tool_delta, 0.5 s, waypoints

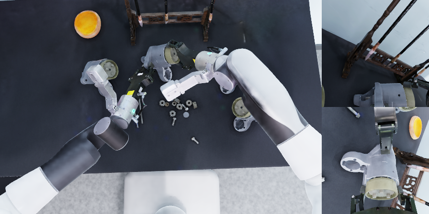R 13 777 299, -55 72 44, -45 -69 57, 62. L -76 795 263, 34 36 87, 80 -60 -7, 19. Camera 868, -4 99 16, 100 4 0

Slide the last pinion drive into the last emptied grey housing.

R502498506500500500464 L500499501501499500481
